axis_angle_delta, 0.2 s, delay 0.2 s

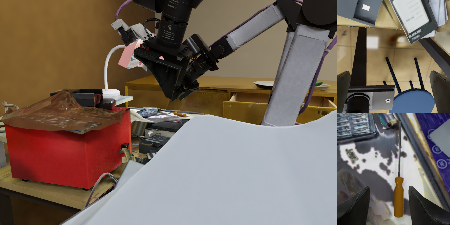R 380 -221 119, 76 -24 -60, -34 -94 -6, 41. L 243 171 223, 34 -12 -93, 12 -98 17, 86. Camera 1 770 321, 37 -90 -24, -92 -39 0

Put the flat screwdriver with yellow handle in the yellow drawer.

right position: -0.6 -0.4 -4.0; rotation: -0.07 0.98 -0.17 6.6; gripper: 4.1
left position: 0.0 0.0 0.0; rotation: -0.09 -1.00 -0.03 0.1; gripper: 8.7
